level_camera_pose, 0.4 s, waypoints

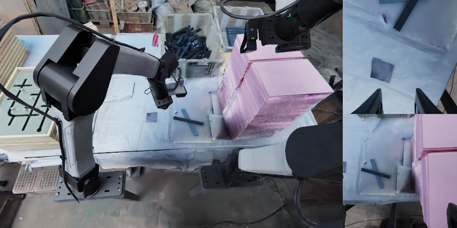R 252 268 368, -3 89 45, 100 0 6, 98. L -10 575 388, 15 98 11, 34 5 -94, 33. Camera 768, 3 86 51, 100 -4 0
R563567342497589545600500506098 L498644347515598511534505406033

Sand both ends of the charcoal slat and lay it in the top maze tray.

L519671354505600500484501401032
